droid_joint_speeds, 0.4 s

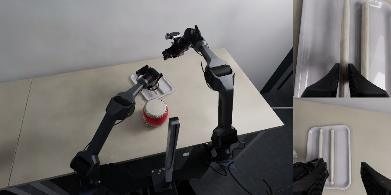R joints 7 122 -117 17 65 -13, 517 -196 206, 40 30 -87, 31 -93 -18, 54. L joints -43 151 -136 19 57 -74, 483 -73 36, 50 -6 -87, 31 -92 24, 13. Camera -292 105 895, 61 -12 -78, -20 -98 0

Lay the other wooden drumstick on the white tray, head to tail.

[0.00, 0.00, 0.00, 0.00, 0.00, 0.00, 0.41, 0.00, -0.01, 0.05, 0.02, -0.04, -0.02, 0.64]
